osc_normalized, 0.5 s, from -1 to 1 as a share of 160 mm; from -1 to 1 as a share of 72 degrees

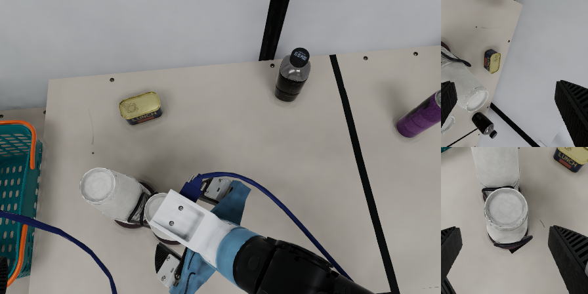R 217 17 226, 36 49 -79, 81 -59 0, 87. L 213 276 331, 79 -3 -61, 58 32 75, 96. Camera 166 -40 720, 32 -3 -95, -11 -99 -1

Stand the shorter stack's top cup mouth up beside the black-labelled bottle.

[-0.005, 0.014, -0.009, -0.001, 0.000, 0.005, -0.80, -0.001, 0.001, 0.003, -0.009, 0.001, 0.004, -1.00]
